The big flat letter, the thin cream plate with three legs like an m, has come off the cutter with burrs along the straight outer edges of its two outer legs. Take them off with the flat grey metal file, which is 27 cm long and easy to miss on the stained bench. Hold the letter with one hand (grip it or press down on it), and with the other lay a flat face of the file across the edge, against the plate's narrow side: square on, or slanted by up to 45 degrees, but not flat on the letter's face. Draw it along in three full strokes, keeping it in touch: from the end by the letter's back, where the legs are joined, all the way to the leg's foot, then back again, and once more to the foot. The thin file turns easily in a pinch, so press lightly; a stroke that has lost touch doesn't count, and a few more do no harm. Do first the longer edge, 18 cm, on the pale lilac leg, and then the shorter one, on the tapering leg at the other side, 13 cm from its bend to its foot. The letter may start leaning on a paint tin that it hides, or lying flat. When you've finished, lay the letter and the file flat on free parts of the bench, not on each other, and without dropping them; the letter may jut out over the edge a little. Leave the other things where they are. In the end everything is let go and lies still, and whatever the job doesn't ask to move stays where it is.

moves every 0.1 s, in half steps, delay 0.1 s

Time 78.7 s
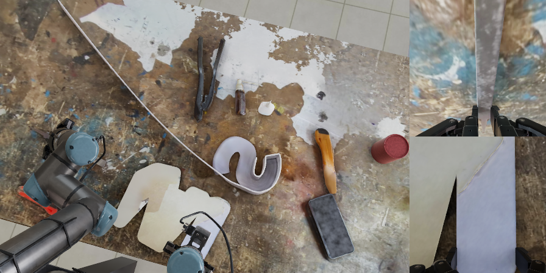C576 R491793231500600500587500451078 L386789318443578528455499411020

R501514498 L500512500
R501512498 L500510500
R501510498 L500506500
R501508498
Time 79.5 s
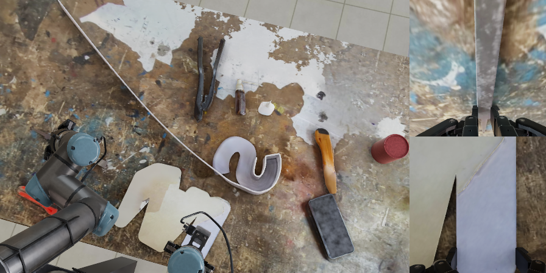C576 R492796231500600500587500451078 L386791318443578528455499410022

R499502498500500500510 L500500500499500498519
hold
R500488500 L500488500
R500476500 L500474500
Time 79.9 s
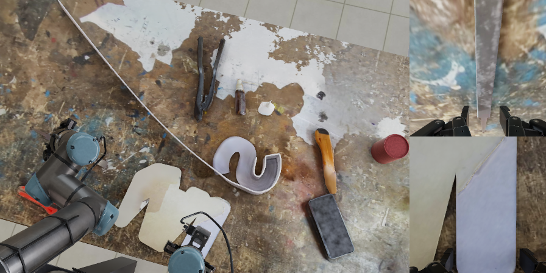C576 R492796231500600500587500451087 L386791318444578527456499410044

R500438500 L500438500502500499540
R499402502 L500404500500500500540
R499366502 L500370500500500500540
R500342500 L500344500501500502540
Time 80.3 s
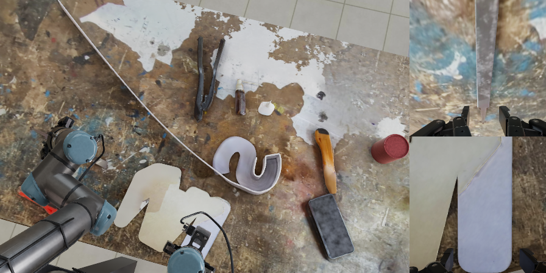C576 R492790231500600500587500451087 L386785318444578527456500410049

R500370500 L499374498501500502533
R499406498 L499410498501500502519
R501444498 L499446498500500500505
R500470500 L500472500
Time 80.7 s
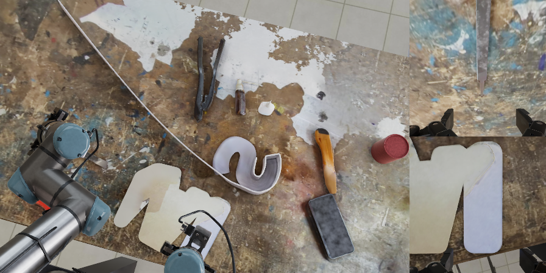C576 R492775231500600500587500451087 L386770318444578527456499410085

R500484500 L500486500
R501492502 L502494499
R501496502
hold
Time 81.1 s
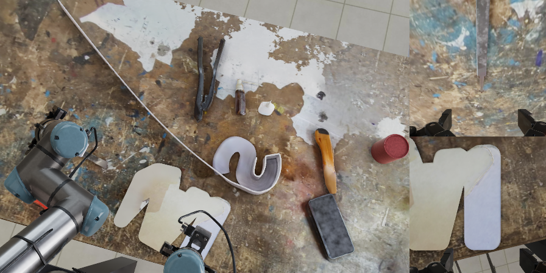C576 R492772231500600500587500451087 L386767318444578527456499410088

hold
hold
hold
hold
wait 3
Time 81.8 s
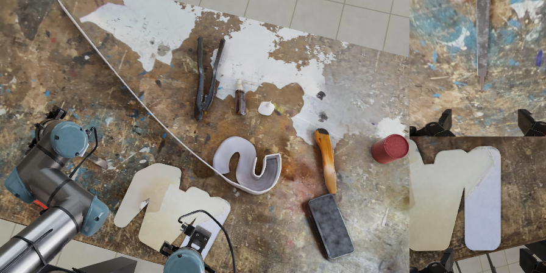C576 R492772231500600500587500451087 L386767318444578527456500410088

hold
hold
hold
hold
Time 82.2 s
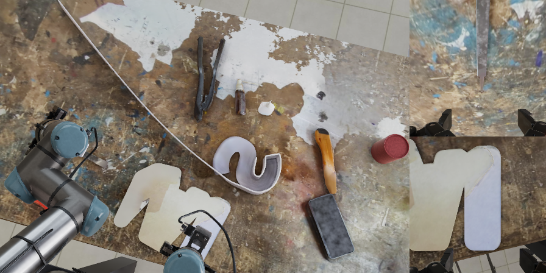C576 R492772231500600500587500451087 L386767318444578527456500410088

hold
hold
hold
hold
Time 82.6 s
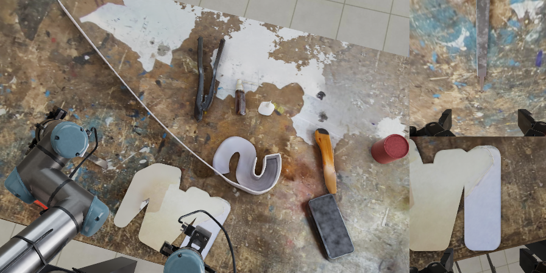C576 R492772231500600500587500451087 L386767318444578527456499410088

done
